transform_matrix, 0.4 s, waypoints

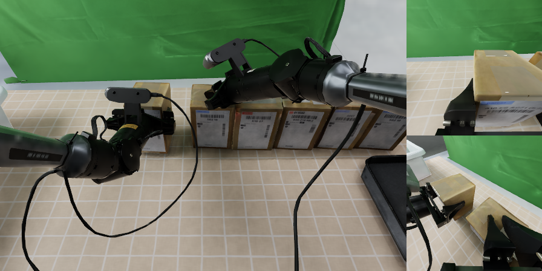R 470 -15 154, 58 56 -60, 69 -73 -1, 22. L 458 138 107, 93 -7 -37, -8 -100 -1, 82. Camera 14 1 519, 67 2 -75, 0 -100 -2
right matrix: 0.440 0.688 0.577 0.470 0.405 -0.725 0.556 -0.015 0.801 -0.011 -0.598 0.154; gripper: 0.022
left matrix: 0.367 -0.075 0.927 0.458 -0.036 -0.997 -0.067 0.138 0.929 -0.008 -0.369 0.107; gripper: 0.082

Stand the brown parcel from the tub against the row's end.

right matrix: 0.444 0.688 0.574 0.470 0.407 -0.725 0.555 -0.015 0.798 -0.012 -0.602 0.155
left matrix: 0.255 -0.020 0.967 0.468 -0.010 -1.000 -0.018 0.136 0.967 -0.005 -0.255 0.114; gripper: 0.062
